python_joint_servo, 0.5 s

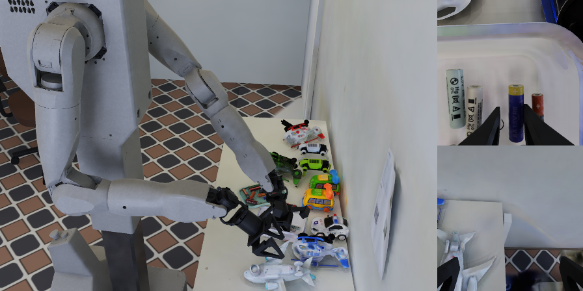R joints 6 -9 1 98 -1 -39 0, 599 -274 281, 80 -5 -59, 3 -99 13, 89. L joints 38 12 -77 -37 80 28 -16, 620 54 18, 32 -13 -94, -18 -98 8, 21. Torso joints -38. Base. Camera 592 -1277 1303, -14 81 -56, 99 17 0
right.servo_j([0.103, -0.151, 0.018, 1.717, -0.010, -0.684, -0.001])
right.gripper.move(0.089)
left.servo_j([0.671, 0.208, -1.349, -0.652, 1.390, 0.490, -0.273])
left.gripper.move(0.021)
torso.move(-0.038)
base.move(0.000, 0.000, 0.000)

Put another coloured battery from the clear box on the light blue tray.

left.servo_j([0.673, 0.204, -1.351, -0.638, 1.388, 0.488, -0.263])
left.gripper.move(0.020)
